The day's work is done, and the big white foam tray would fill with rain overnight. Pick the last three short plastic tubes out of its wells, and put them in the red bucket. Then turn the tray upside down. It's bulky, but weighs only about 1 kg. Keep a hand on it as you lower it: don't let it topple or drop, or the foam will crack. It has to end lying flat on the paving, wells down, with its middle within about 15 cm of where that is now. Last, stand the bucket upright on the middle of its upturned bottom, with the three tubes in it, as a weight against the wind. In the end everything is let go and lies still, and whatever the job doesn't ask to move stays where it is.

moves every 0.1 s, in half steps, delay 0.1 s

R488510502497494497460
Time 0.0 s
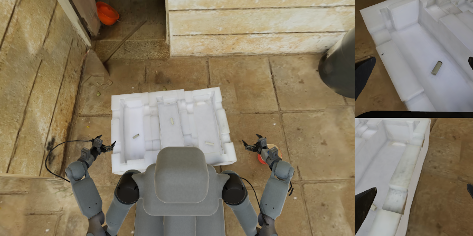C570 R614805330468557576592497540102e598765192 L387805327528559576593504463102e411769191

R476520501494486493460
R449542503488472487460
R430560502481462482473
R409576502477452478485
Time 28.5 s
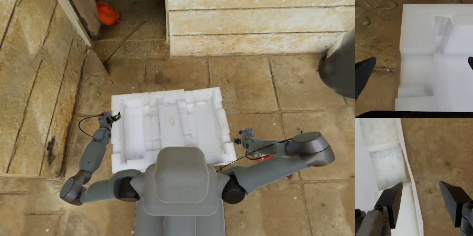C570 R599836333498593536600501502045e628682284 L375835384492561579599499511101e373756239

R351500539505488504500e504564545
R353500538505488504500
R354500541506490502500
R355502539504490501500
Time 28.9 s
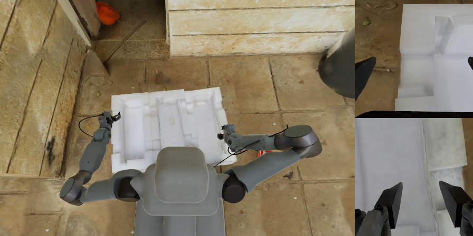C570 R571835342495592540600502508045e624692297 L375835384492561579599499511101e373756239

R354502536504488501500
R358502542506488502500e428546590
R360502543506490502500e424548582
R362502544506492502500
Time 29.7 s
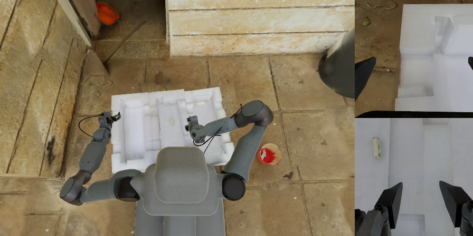C570 R510836361488588546597501523045e586709331 L375835384492561579599499511101e373756239

R383526546506492500500e418562532
R393544541506492502500
R425570537
R445584534502498501500
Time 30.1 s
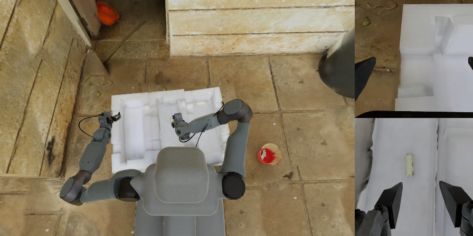C570 R492844367485587548596502528045e572719335 L375835384492561579599499511101e373756239

R475596531
R489598528e471582493
R501590524e478574489
R499578519
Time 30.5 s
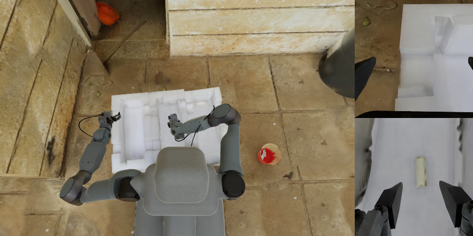C570 R487864373485586548596502528045e563733335 L375835384492561579599499511101e373756239

R498552516
R502536512
R502518505
R501508498
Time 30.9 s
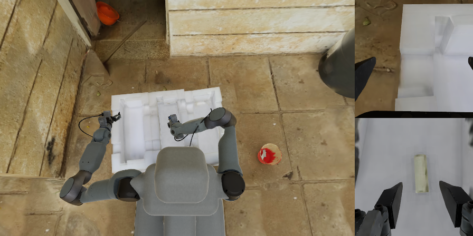C570 R487870375485586548596501528045e561739334 L375835384492561579599499511101e373756239

hold
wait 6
R501510503496498499500
R501516507493498497500
R501526513490500498500
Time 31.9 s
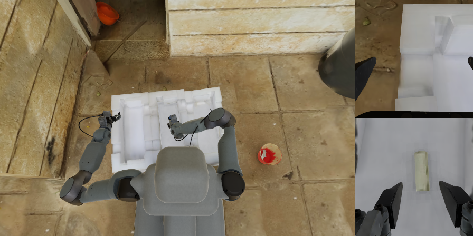C570 R487873375485588544596501529045e560741334 L375835384492561579599499511101e373756239

R499530519487500499500
R499530519494500500500
R497526523
R496522511
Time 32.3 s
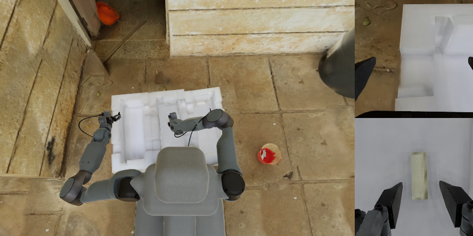C570 R487878378485590541595502530045e558743333 L375835384492561579599499511101e373756239

R499516508
R501508507
hold
Re493494501
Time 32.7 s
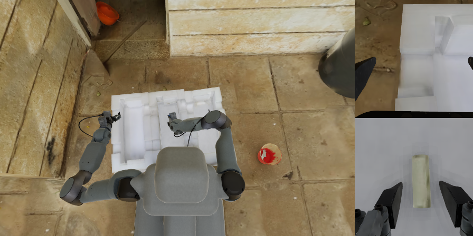C570 R486880379485590541595502530045e556745333 L375835384492561579599499511101e373756239

Re493494501
hold
hold
hold
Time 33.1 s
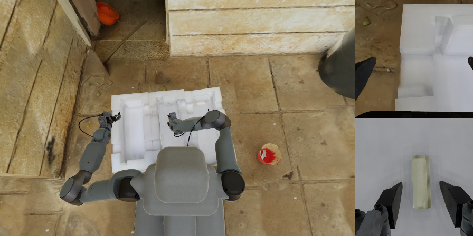C570 R486880379485590541595502530046e555744333 L375835384492561579599499511101e373756239

hold
R503502499498502499460
R503502499498502499460
R500500494498500499465
R500500496498500499482
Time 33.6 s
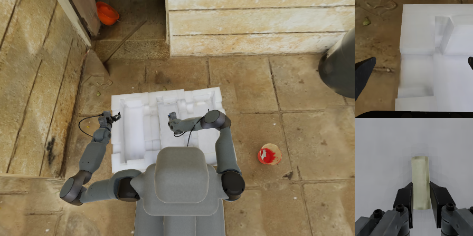C570 R487880379486590541596502530019e555744333 L375835384492561579599499511101e373756239

R501498498500500500482
R501498498500500500482
hold
hold
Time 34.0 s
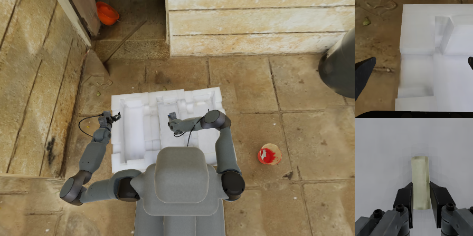C570 R487880379486590541595502530019e556743333 L375835384492561579599499511101e373756239

R503486497
R504472495
R502444490
R500422485
R500398478
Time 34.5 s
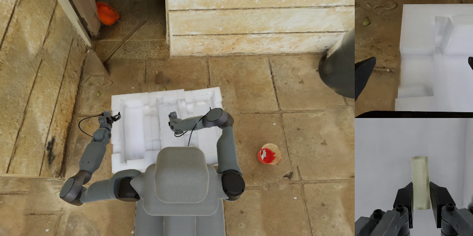C570 R488870377487590541596501529019e560736335 L375835384492561579599499511101e373756239

R500386472
R507380471499502502490
R517382468499504504490
R544402466497508503490e578444488
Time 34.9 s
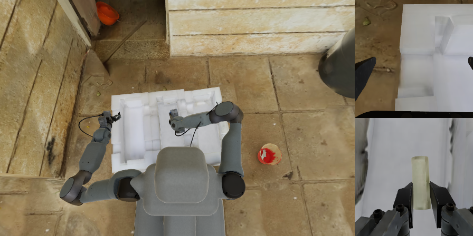C570 R492848372487590541596501527019e570722335 L375835384492561579599499511101e373756239

R565420461497510501490e588456479
R589452456496514500490
R603472453495516502490
R623494450496518500490
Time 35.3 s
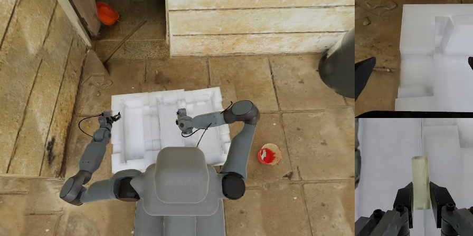C570 R513837364491591540599503515019e591713329 L375835384492561579599499511101e373756239

R628502450496518500490
R628506448496518500490
R625504451495518502490
R626506449495520502490
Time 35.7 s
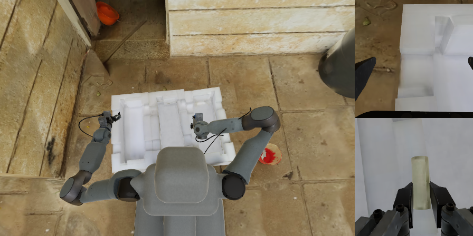C570 R537838356496592538600503503019e608710318 L375835384492561579599499511101e373756239

R627504452496520500490
R626506449496518500490
R626506454496518500490e587498386
R627506452495520502490e581504373
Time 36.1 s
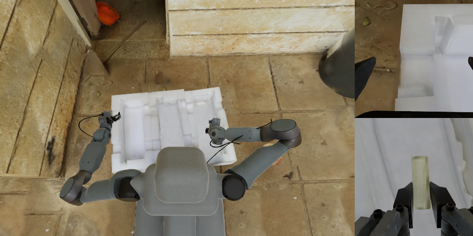C570 R567839345501594535599503488019e628708295 L375835384492561579599499511101e373756239

R626504454495520502490
R627504456496520500490
R627504458497522501490
R630506459497522501490
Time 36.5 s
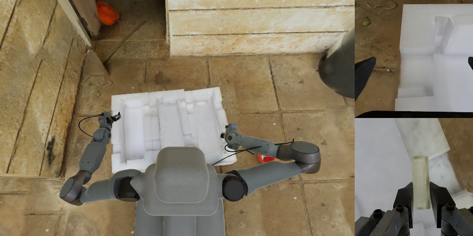C570 R593840335505595531597503474019e639712265 L375835384492561579599499511101e373756239

R630506459497522501490
R631504462497522501490
R631504462497522501490
R634502465497522501490
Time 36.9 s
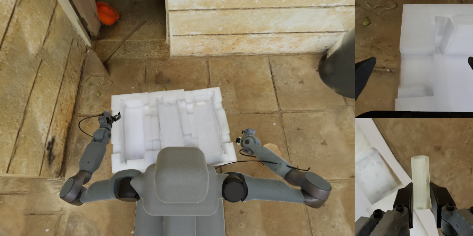C570 R619842326509596527592503461019e640720237 L375835384492561579599499511101e373756239

R636502466498522499490
R640504463498522499490
R637504458498522499490e491488464
R642504458496522499490e496476483
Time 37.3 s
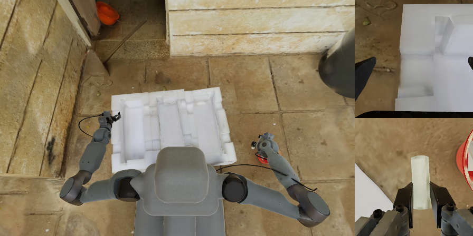C570 R642843319511596524586503450019e638724224 L375835384492561579599499511101e373756239

R641504455496522499490
R626504460496520499490
R612504463496518499490e506478513
R580500478498512499490e508470523
